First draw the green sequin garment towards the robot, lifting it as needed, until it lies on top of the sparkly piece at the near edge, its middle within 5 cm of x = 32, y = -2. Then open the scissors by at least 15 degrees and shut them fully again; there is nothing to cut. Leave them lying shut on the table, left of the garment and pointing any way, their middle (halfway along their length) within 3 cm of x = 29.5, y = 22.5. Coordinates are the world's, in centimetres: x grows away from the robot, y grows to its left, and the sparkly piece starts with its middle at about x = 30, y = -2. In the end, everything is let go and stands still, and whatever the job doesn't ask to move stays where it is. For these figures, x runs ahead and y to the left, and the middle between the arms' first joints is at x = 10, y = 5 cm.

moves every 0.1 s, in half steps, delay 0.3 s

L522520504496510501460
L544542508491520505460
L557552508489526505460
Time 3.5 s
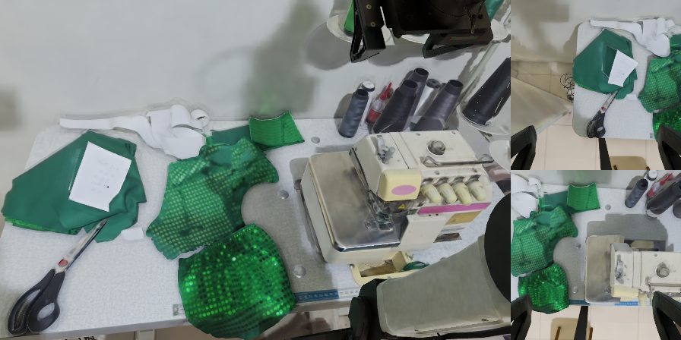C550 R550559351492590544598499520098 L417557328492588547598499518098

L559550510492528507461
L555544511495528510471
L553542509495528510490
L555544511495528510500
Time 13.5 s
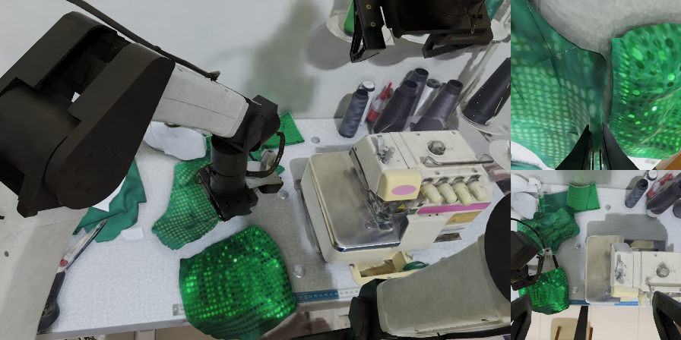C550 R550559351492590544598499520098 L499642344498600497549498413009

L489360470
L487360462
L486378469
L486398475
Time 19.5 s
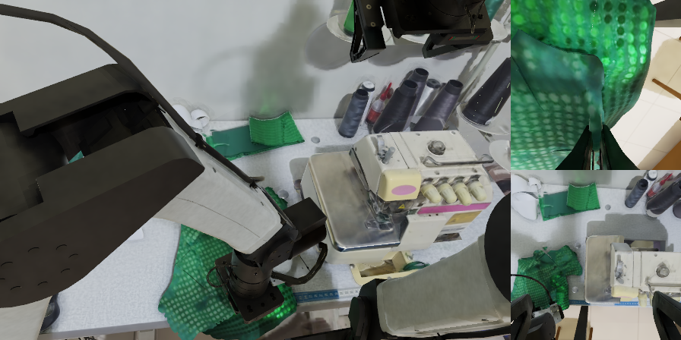C550 R550559351492590544598499520098 L509650305498600498549499413009

hold
L498500501500500500526
L498500501500500500526
L498500501500500500520
hold
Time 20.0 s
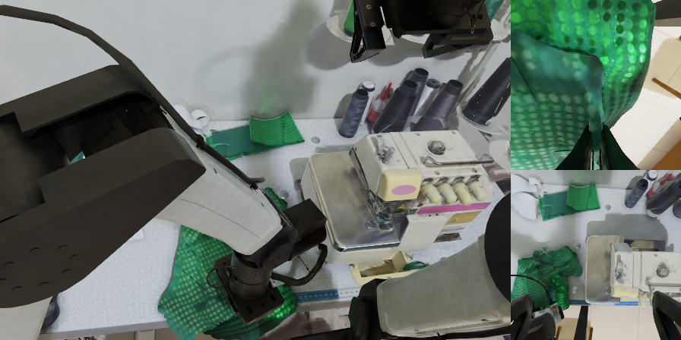C550 R550559351492590544598499520098 L509650305498600497549499413012

hold
hold
L489468499
L479438498
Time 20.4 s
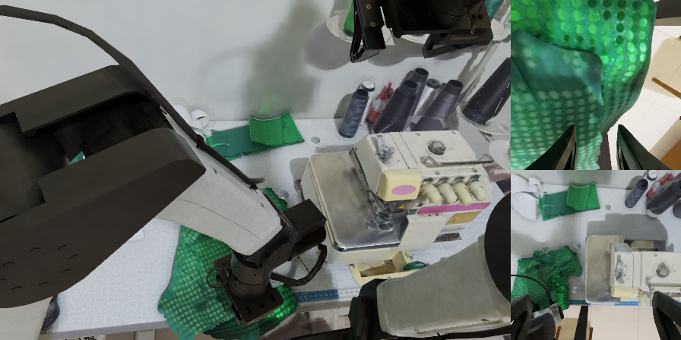C550 R550559351492590544598499520098 L509651305497600497549499413034

L451434496501490498500
L429438500501478498500
L419460501500474500500
L415478500499470502500
L416486500500470500500
L417486502501470498500
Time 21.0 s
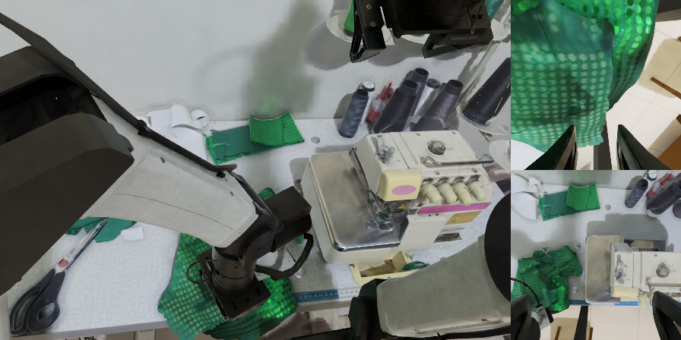C550 R550559351492590544598499520098 L501643304498600498554499416034

L421486507505470494500
L426486512507470494500
L426488512507470494500
L426488512507470496500
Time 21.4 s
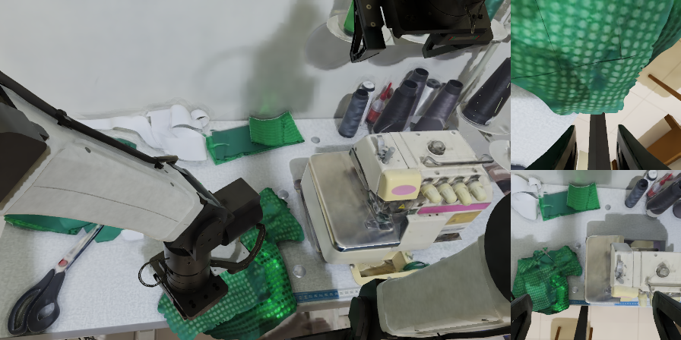C550 R550559351492590544598499520098 L485643303496600495567499425034

L424490512507472496500
L424490512505474496500
L422492511505476496500
L421492509505478496500
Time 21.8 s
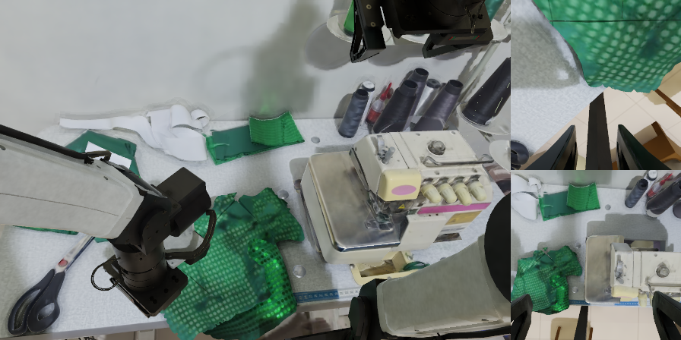C550 R550559351492590544598499520098 L471642302497600495579499439034

L423492506506480498500
L421492507506480498500
L419494507504480499500
L418494506504480499500
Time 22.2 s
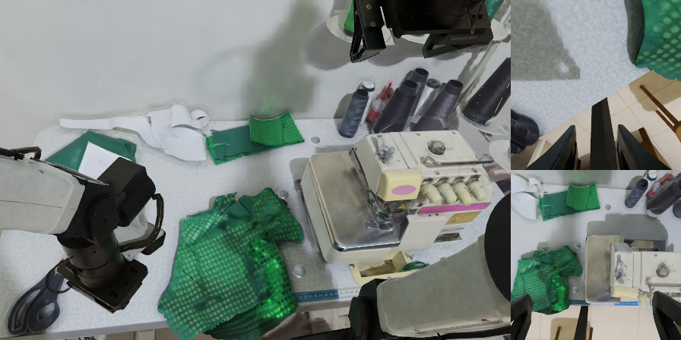C550 R550559351492590544598499520098 L457642302499600495589499455034

L418496504504482499500
L421496502504484501500
L428496505504486501500
L443496506504492501500
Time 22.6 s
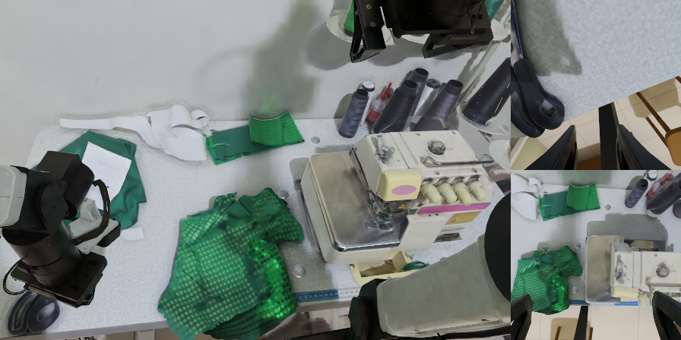C550 R550559351492590544598499520098 L442642302500600495596498471034

L454500507
L462504507
L467506510505504503500
L470506511507504502500
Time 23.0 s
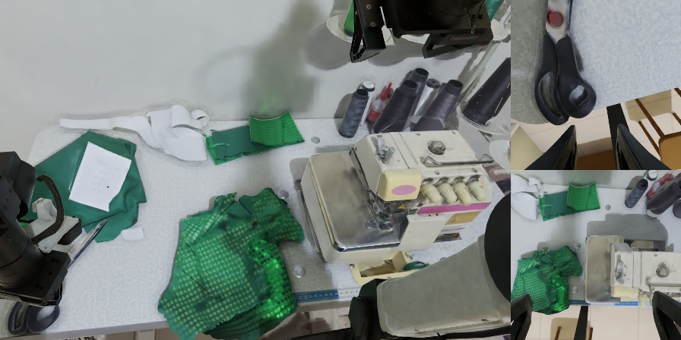C550 R550559351492590544598499520098 L432643301502600495599498483034

L474504512507504502500
L478504509505504503500
L479504506
L478506504
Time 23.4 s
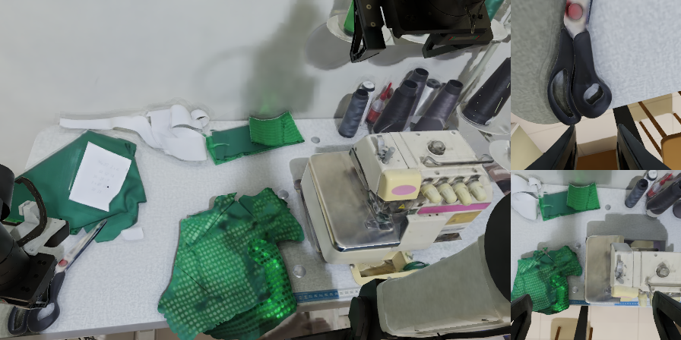C550 R550559351492590544598499520098 L427644301502600495599497484034

L480504504
L485502505
L491500505
L493498504
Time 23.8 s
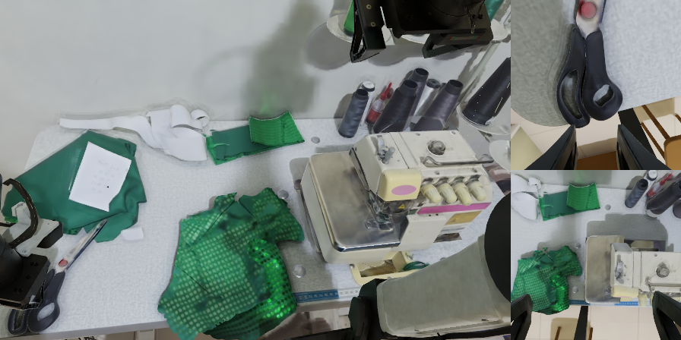C550 R550559351492590544598499520098 L424645301502600496599498484034

L495498504
L495498504
L494498502
L496498501
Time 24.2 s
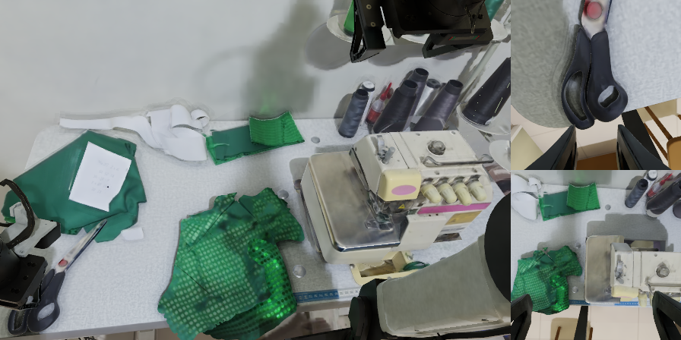C550 R550559351492590544598499520098 L423646301501600496598498483034

L497498503
hold
hold
L499518502
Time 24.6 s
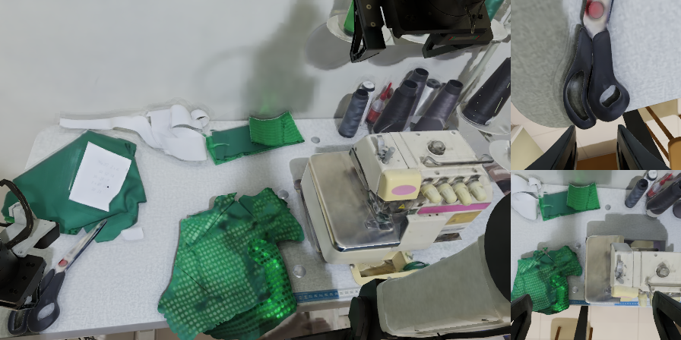C550 R550559351492590544598499520098 L423646301501600496598498482034

L497536503
L498546501
L496544501
L495526510
L493522512
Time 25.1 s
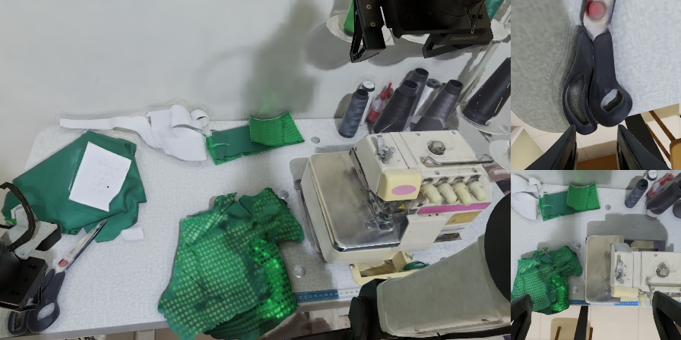C550 R550559351492590544598499520098 L423649301501600496598498482034

L497520509
L499522502
L500522500
L499520502
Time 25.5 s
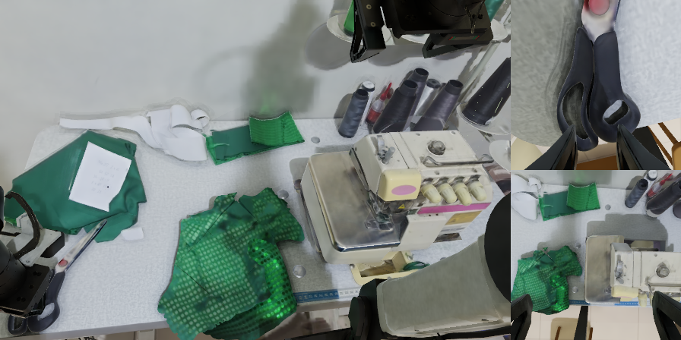C550 R550559351492590544598499520098 L423654301501600496598499482034

L499520502
L501518502
L500512500
L500506500
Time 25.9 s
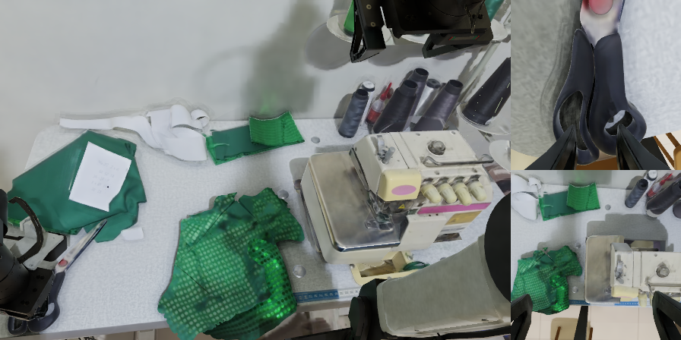C550 R550559351492590544598499520098 L423657301501600497598499482034

hold
L501504498
L501504498
L503504495
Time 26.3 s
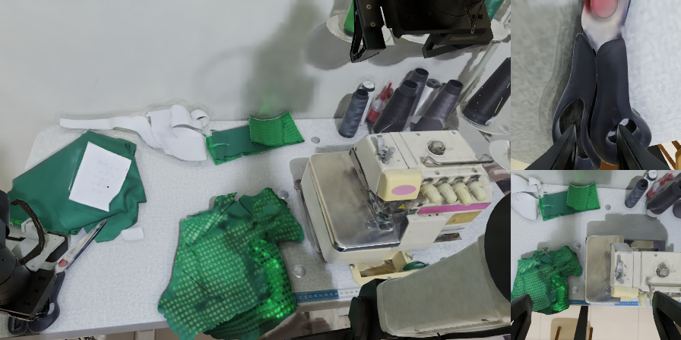C550 R550559351492590544598499520098 L422658302500600497598499482034

L503502495
hold
hold
hold
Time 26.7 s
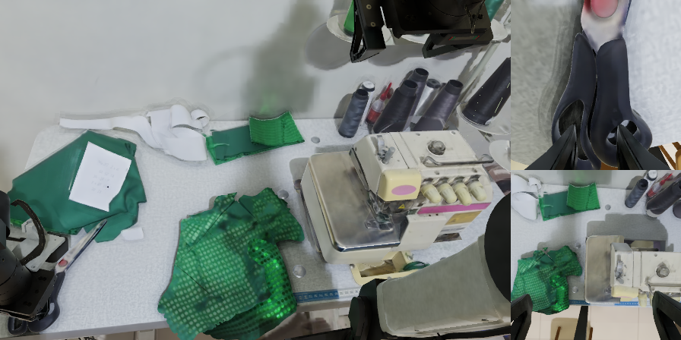C550 R550559351492590544598499520098 L422658302501600497598499482034

L500500500499498498481
L500500500499498498481
L500500500499498498490
L502500499499498498492
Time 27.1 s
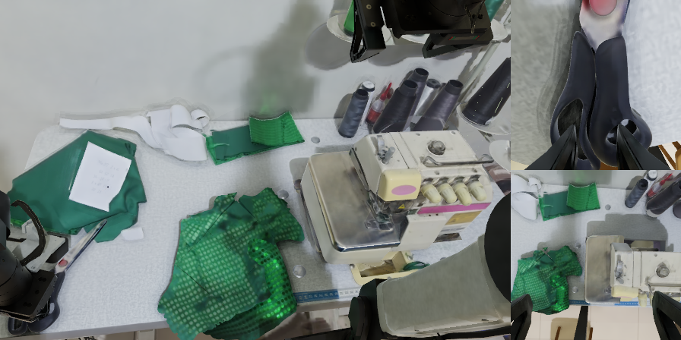C550 R550559351492590544598499520098 L422658302501600497598499482030

L502500499499500498492
L502500499499500498492
hold
hold
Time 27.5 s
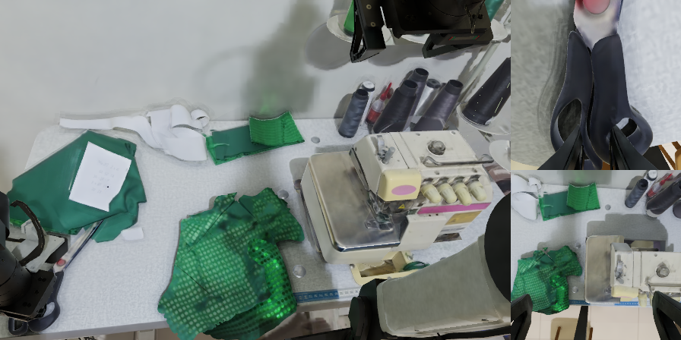C550 R550559351492590544598499520098 L422658302501600497598499482023

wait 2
L495492483500504500490
L490486465500508500490
L495482464500522500490
L505480474501538502490
L513482496502550501490
L518486505503554503490
L523488508502556501490
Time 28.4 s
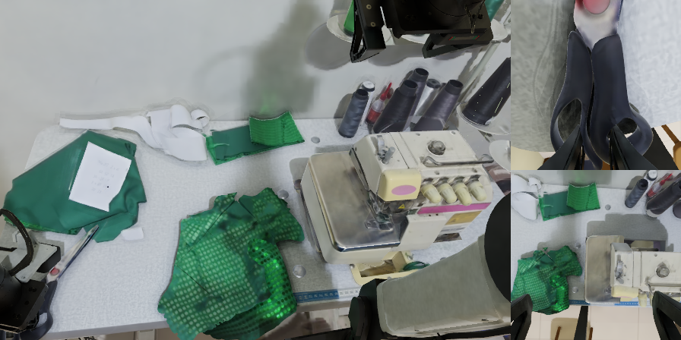C550 R550559351492590544598499520098 L422657297502600495598497480023

L523490508502556501490
L521494508502554501490
L521496508505552503490
L514498506505540503490
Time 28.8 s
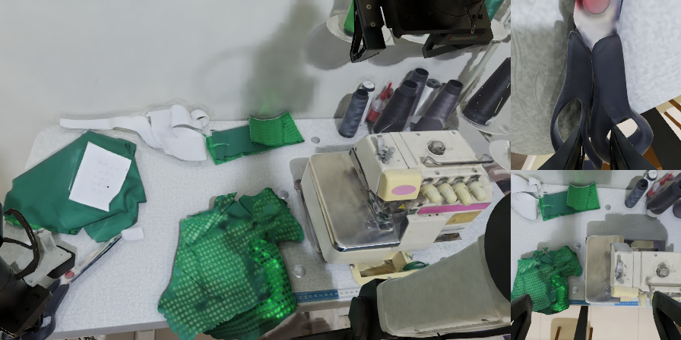C550 R550559351492590544598499520098 L425656297502600495590496457023

L509502508505528503490
L502506514507520502490
L501512518507516504490
L503516516507516502490
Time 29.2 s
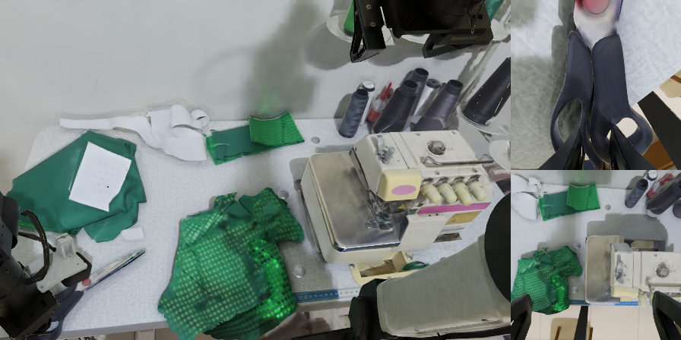C550 R550559351492590544598499520098 L428656297502600493579495438023

L500512515507512502490
L498504513507510502490
L500500513507508502490
L500500513507506502490
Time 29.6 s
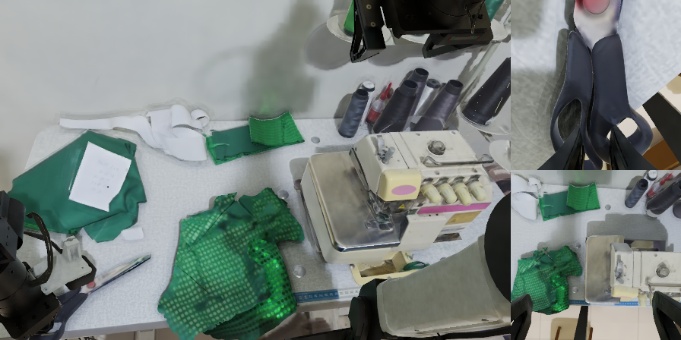C550 R550559351492590544598499520098 L429658297501600494575495434023

L500502513507506502490
L500500513507504502490
L500500508505504503490
L501500504
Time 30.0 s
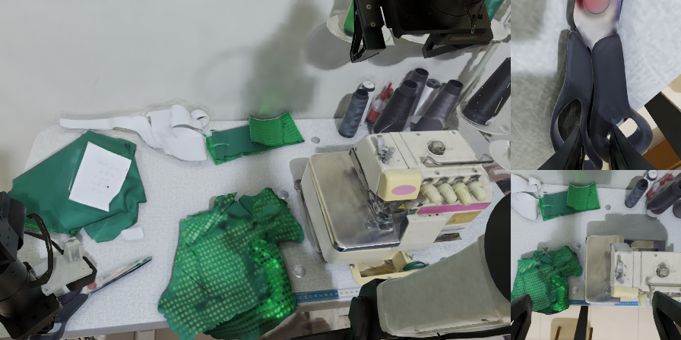C550 R550559351492590544598499520098 L429658298501600494574495432023

hold
hold
hold
L501500502500500500540
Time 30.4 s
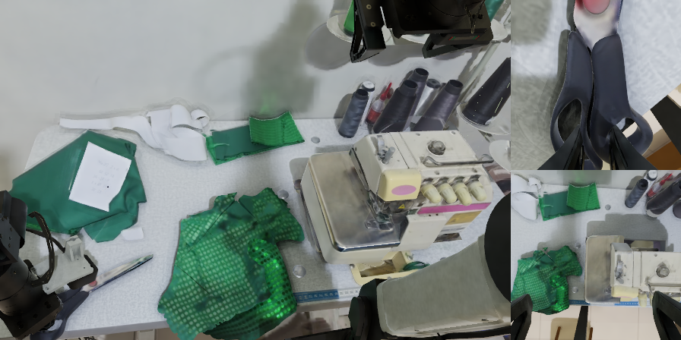C550 R550559351492590544598499520098 L428658299500600496573497431023

L501500502500500500540
L500500500500500500538
L499498498500500500514
L501500498498500499507
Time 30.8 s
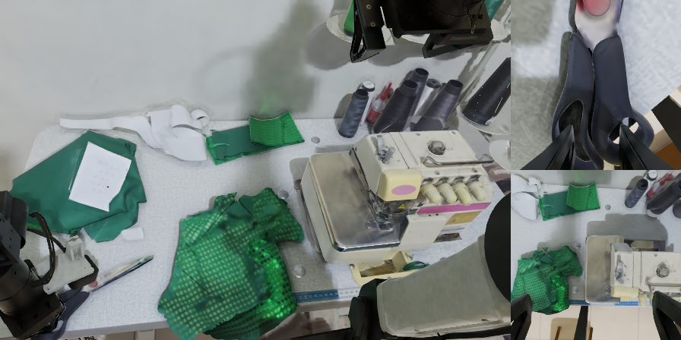C550 R550559351492590544598499520098 L428658299499600497572498431050

L501500496
hold
hold
hold
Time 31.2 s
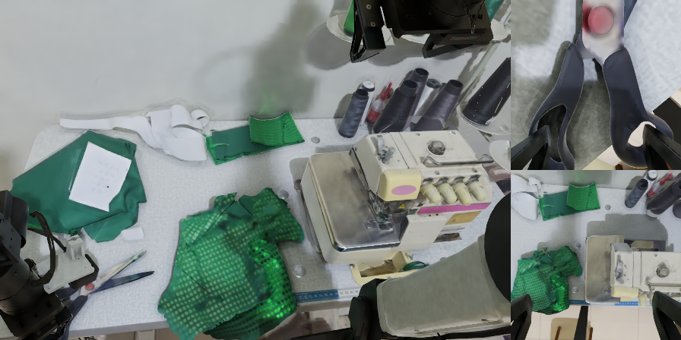C550 R550559351492590544598499520098 L428658300499600497572499431075

hold
hold
hold
hold
hold
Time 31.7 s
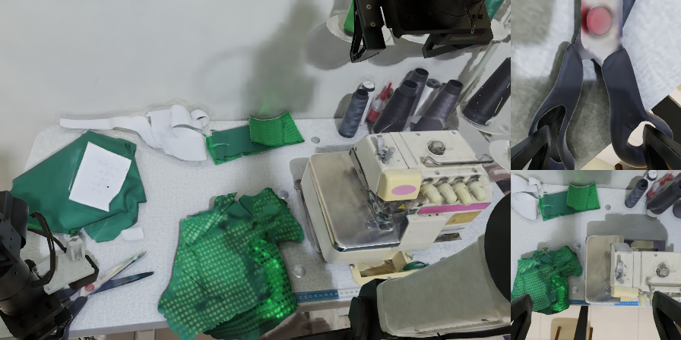C550 R550559351492590544598499520098 L429658299500600496572498430075

hold
L499500502502500499460
L499500502502500501460
L499500502502498501460
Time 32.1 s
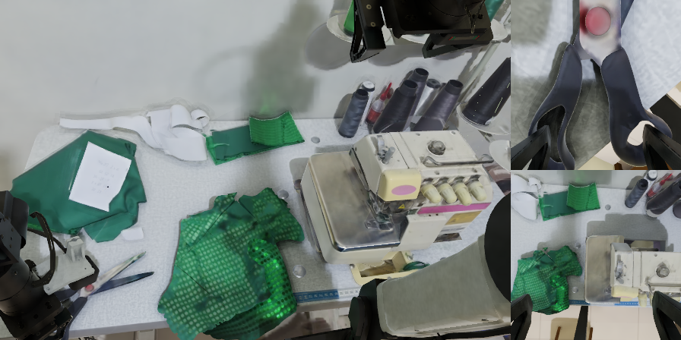C550 R550559351492590544598499520098 L429658299500600496572497430075

L499500504502498501480
L499500502502498501489
L499500502502498501493
L499500502502498501493
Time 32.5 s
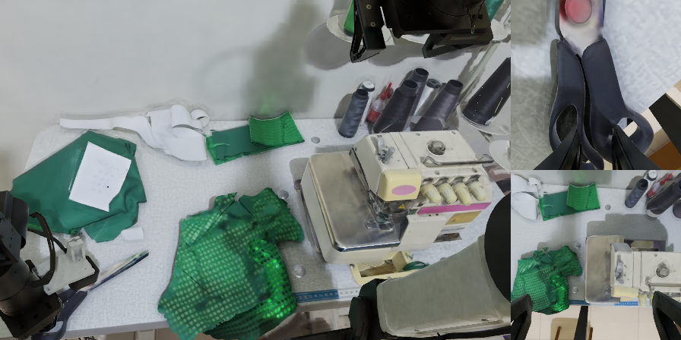C550 R550559351492590544598499520098 L429658299500600496571497430025

L499500502502498501493
hold
hold
hold
hold
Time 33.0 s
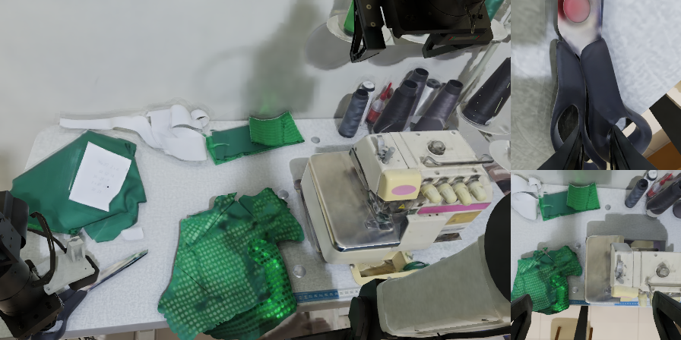C550 R550559351492590544598499520098 L429658299500600496572497430024

hold
hold
L499500502500500500514
L499500502500502500508
